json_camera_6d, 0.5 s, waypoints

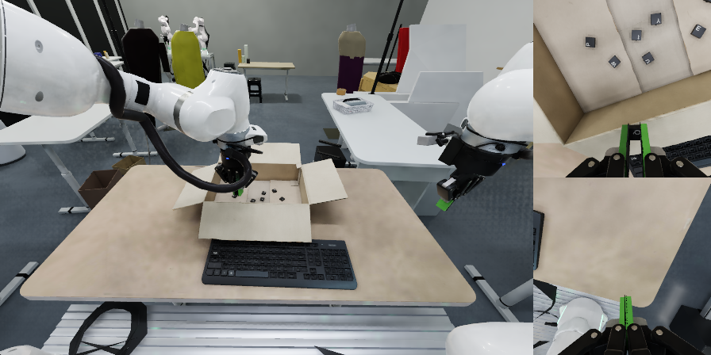R 446 67 514, -2 79 61, 94 -20 28, 0. L -91 41 649, -2 78 63, 94 22 -25, 14. Camera 574, 2 -79 -61
{"right": {"position": [0.446, 0.067, 0.514], "rotation": [-0.342, -0.580, 0.739, 0.940, -0.198, 0.279], "gripper": 0.000}, "left": {"position": [-0.091, 0.041, 0.649], "rotation": [0.335, -0.590, 0.734, 0.942, 0.223, -0.251], "gripper": 0.014}}

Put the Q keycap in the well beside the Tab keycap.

{"right": {"position": [0.446, 0.067, 0.514], "rotation": [-0.342, -0.581, 0.739, 0.939, -0.197, 0.280], "gripper": 0.000}, "left": {"position": [-0.100, 0.062, 0.625], "rotation": [-0.024, -0.639, 0.769, 1.000, -0.004, 0.028], "gripper": 0.000}}
